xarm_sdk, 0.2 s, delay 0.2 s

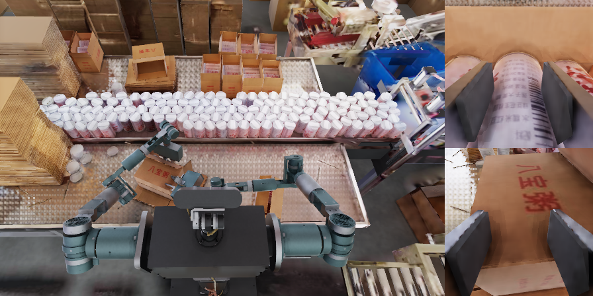R 364 202 165, 45 79 -41, 87 -50 0, 40. L 510 234 96, -15 6 -99, -41 -91 0, 35. Camera -179 -14 1314, 54 -3 -84, -2 -100 2
right.set_servo_cartesian([363.8, 202.2, 165.1, -179.8, -65.9, 60.0])
right.set_gripper_position(429)
left.set_servo_cartesian([509.6, 233.7, 95.8, 179.8, 9.1, -24.2])
left.set_gripper_position(369)

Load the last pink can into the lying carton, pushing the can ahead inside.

right.set_servo_cartesian([363.8, 200.6, 162.3, -179.5, -64.7, 59.2])
right.set_gripper_position(425)
left.set_servo_cartesian([504.6, 236.6, 99.3, 179.9, 9.8, -24.0])
left.set_gripper_position(353)
